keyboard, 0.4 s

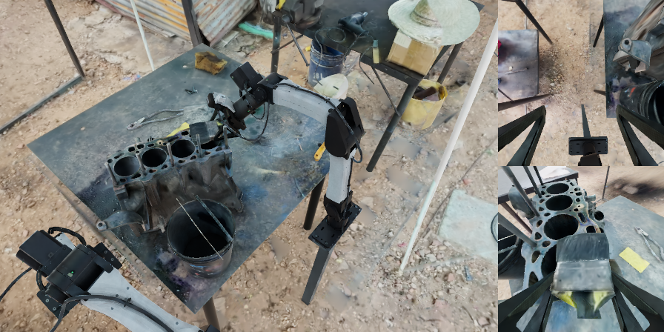R -106 796 789, -77 60 -22, -25 3 97, 74. L -355 744 285, -35 88 31, 66 0 75, 98. Camera 1052, 0 78 63, 100 0 0

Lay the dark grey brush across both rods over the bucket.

R> d16 r79 w7 i7 e4 j6 x41
